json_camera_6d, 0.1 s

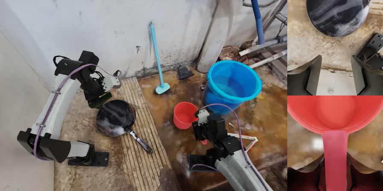R 287 195 869, -26 -15 95, 93 -32 20, 31. L -209 26 724, 26 39 88, 39 79 -47, 57. Camera 877, 2 -55 -84
{"right": {"position": [0.287, 0.195, 0.869], "rotation": [-0.276, -0.935, -0.223, 0.925, -0.321, 0.202], "gripper": 0.031}, "left": {"position": [-0.209, 0.026, 0.724], "rotation": [0.884, -0.465, -0.053, 0.389, 0.793, -0.469], "gripper": 0.057}}

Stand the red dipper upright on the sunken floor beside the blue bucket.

{"right": {"position": [0.290, 0.196, 0.874], "rotation": [-0.273, -0.939, -0.207, 0.932, -0.312, 0.184], "gripper": 0.000}, "left": {"position": [-0.209, 0.026, 0.724], "rotation": [0.884, -0.465, -0.053, 0.389, 0.793, -0.469], "gripper": 0.057}}
